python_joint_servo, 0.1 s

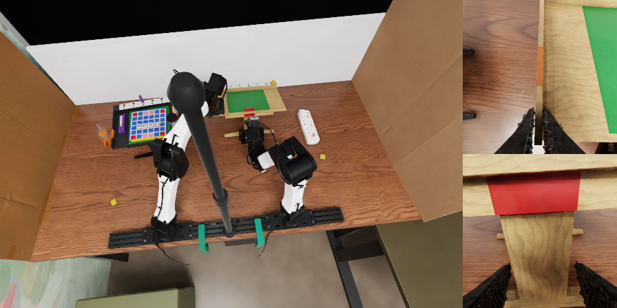R joints 23 102 34 51 24 9, 433 -142 118, 96 -4 -28, -4 -100 -1, 60. L joints -31 125 128 -66 -14 -26, 471 22 209, 50 -1 -87, -2 -100 0, 6. Camera -194 -10 1011, 48 -3 -88, -10 -99 -2
right.servo_j([0.397, 1.780, 0.591, 0.893, 0.414, 0.151])
right.gripper.move(0.060)
left.servo_j([-0.533, 2.184, 2.241, -1.155, -0.236, -0.458])
left.gripper.move(0.006)

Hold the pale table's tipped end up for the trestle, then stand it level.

right.servo_j([0.395, 1.783, 0.587, 0.868, 0.396, 0.149])
right.gripper.move(0.078)
left.gripper.move(0.000)
